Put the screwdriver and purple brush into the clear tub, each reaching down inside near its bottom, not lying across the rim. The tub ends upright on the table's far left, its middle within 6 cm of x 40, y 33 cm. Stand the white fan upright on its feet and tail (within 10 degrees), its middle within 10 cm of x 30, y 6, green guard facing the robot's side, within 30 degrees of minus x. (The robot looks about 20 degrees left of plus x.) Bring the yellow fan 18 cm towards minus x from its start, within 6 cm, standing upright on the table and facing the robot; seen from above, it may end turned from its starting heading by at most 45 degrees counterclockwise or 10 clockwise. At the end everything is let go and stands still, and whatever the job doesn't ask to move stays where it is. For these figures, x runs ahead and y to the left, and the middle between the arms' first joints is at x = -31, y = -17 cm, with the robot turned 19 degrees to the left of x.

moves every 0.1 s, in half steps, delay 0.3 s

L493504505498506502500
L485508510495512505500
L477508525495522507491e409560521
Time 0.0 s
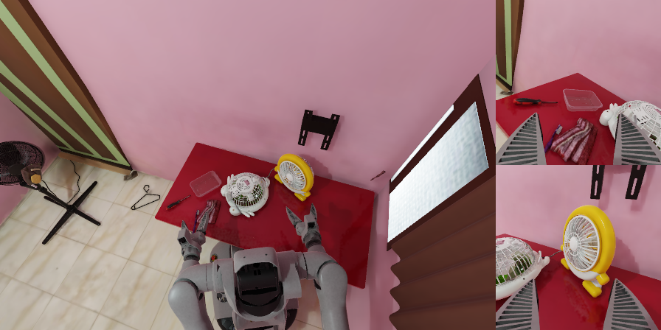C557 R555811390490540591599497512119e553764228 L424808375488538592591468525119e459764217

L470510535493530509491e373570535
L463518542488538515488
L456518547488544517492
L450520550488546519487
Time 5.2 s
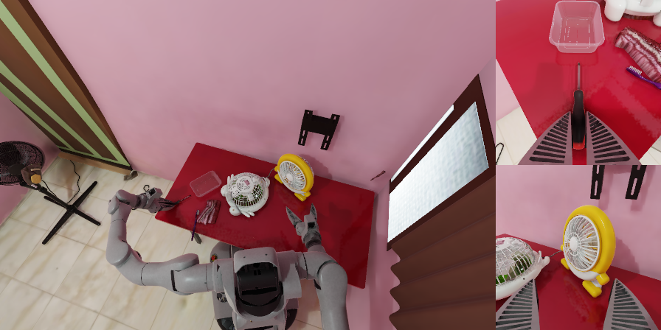C557 R555811390490540591599497512119e553764228 L380848411544584531558500418020e373742313

L582444572507502489490
L602466587510502485490
L608476591512502485490
L602484587510502485490
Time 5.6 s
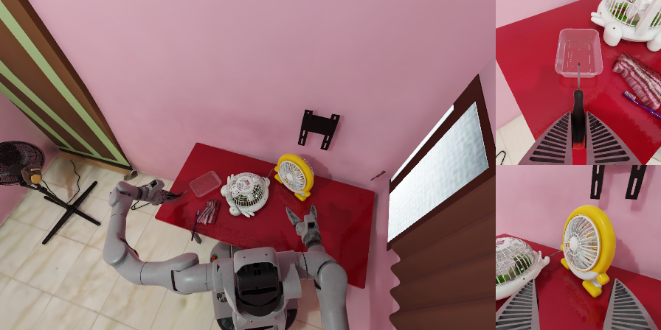C557 R555811390490540591599497512119e553764228 L390834420548581534558500418020e374740314

L597486584510502485490
L571506565507500489490
L551526546507500493490
L531532528
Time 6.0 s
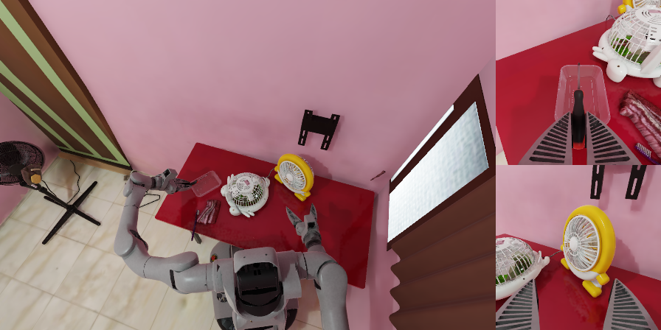C557 R555811390490540591599497512119e553764228 L410831437557573539557499418020e378745323

L520530517
L507520507e508500517
L502508502e503494510
L497490508
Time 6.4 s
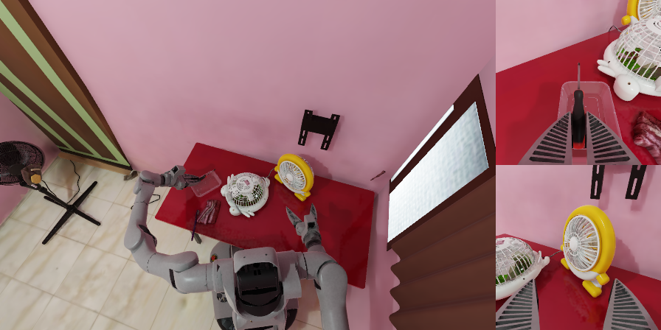C557 R555811390490540591599497512119e553764228 L418836444559570541557500418020e381749329

L497492506
L500496504
L500496504
hold
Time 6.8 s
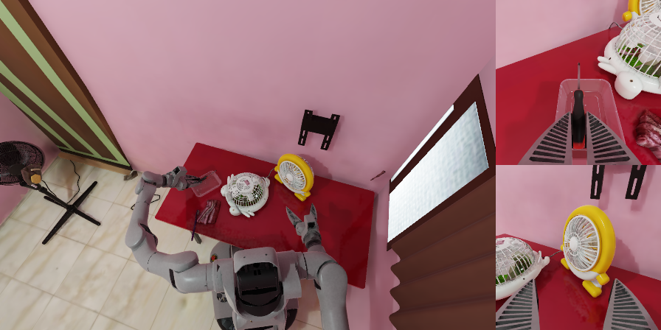C557 R555811390490540591599497512119e553764228 L418837444559570540557500418020e382749330

hold
hold
hold
L502516498
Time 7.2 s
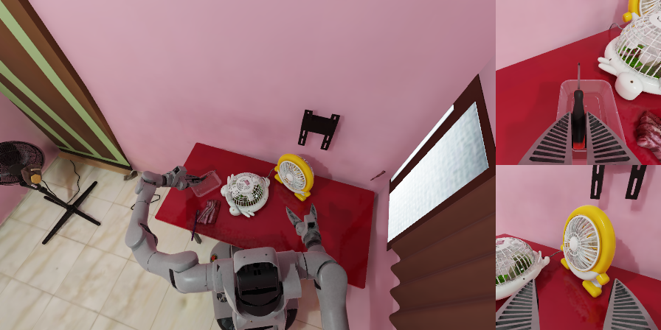C557 R555811390490540591599497512119e553764228 L418837444559570541557500418020e382749330

L502530498
L504538497
L504538497
L502534496
L501530494
L500524496
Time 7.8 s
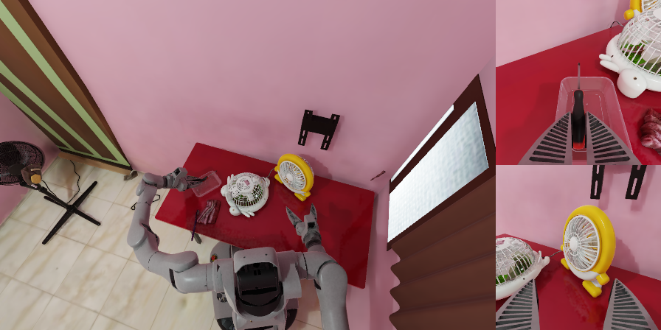C557 R555811390490540591599497512119e553764228 L418842445559569541557500418020e383751331

L500520496e509500513
L500512496500502500517
L496496503502500498517
L498498502500500500515
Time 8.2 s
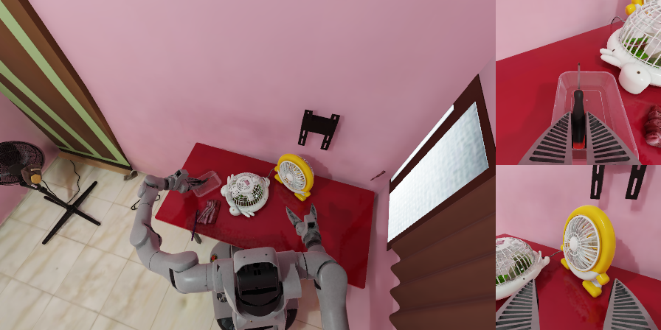C557 R555811390490540591599497512119e553764228 L419847443559570540557500418020e385752332

hold
hold
L502502496
L500502496
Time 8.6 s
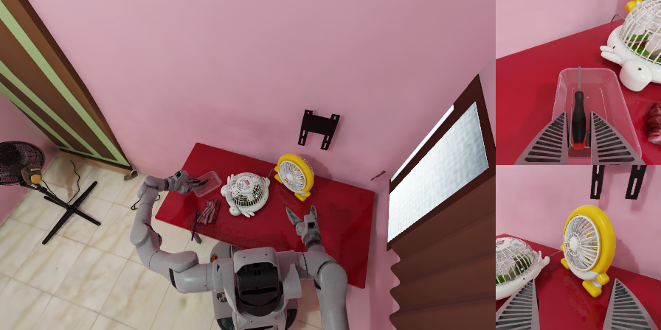C557 R555811390490540591599497512119e553764228 L418847444559569541557501418035e385752333

L495486493
L489470491
L478446481500498500500
L475434473498496500500
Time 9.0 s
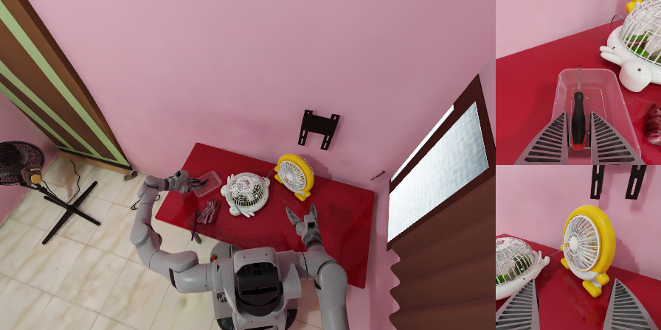C557 R555811390490540591599497512119e553764228 L419846444559569541556500417035e384751332

L476448451496488502500
L479462437496480503500
L483492419491476505500
L488510416489476505500
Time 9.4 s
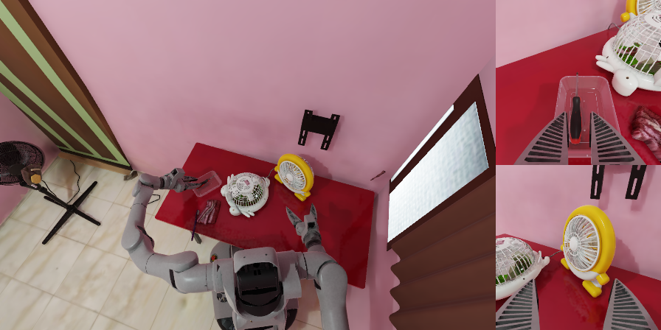C557 R555811390490540591599497512119e553764228 L416835441559569542558500419035e379746325

L493518425491480505500
L493516437493482505500
L495512443493484505500e496462453
L494510445493484505500e500478450
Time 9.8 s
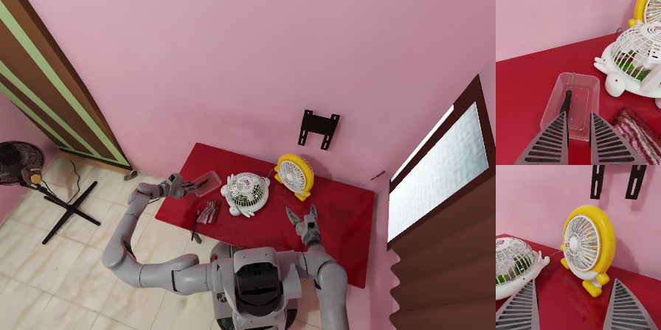C557 R555811390490540591599497512119e553764228 L414830429551571549571498429035e372737308

L501530426488482503500
L505552404484480502500
L507556378482470502496e501554393
L509556356479462504500e504594366
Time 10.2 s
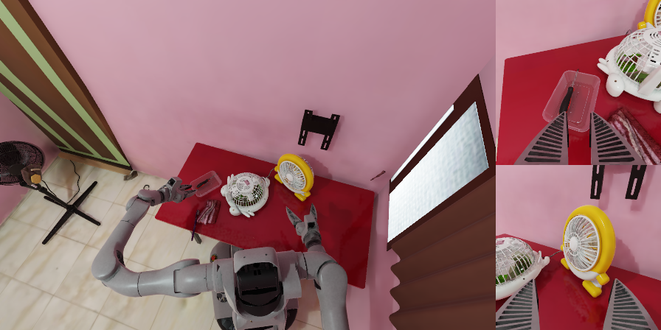C557 R555811390490540591599497512119e553764228 L413825422542572556579501439035e371732295

L503554341478456501500e511606356
L496552344478458501500e519592371
L509544372482470500500
L511516411492474501500
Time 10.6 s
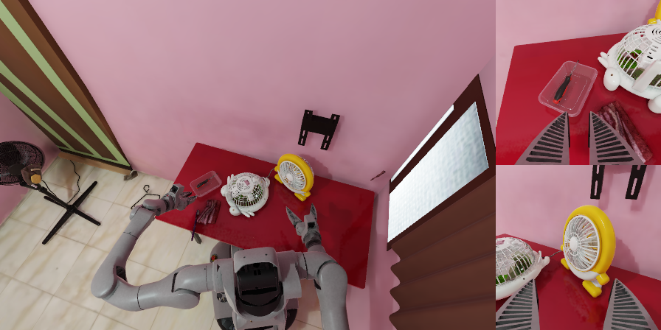C557 R555811390490540591599497512119e553764228 L414826411531575559588501453031e372738283

L508508418494472503500
L508508416492472503500e517504442
L506514432494476501500e507474455
L505532438492480501500
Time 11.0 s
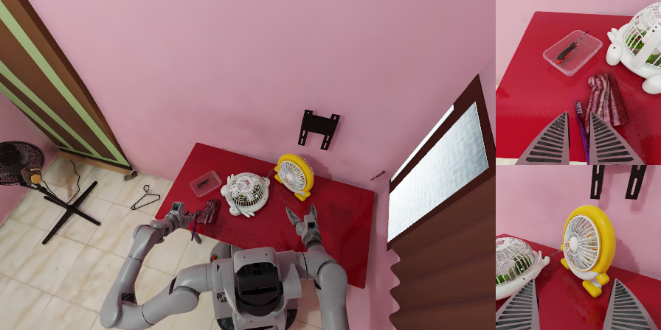C557 R555811390490540591599497512119e553764228 L413832386514581557598499478031e376752263

L506546463494486501500
L506554487498492500500
L500540504e495496507
L499532508e492490513
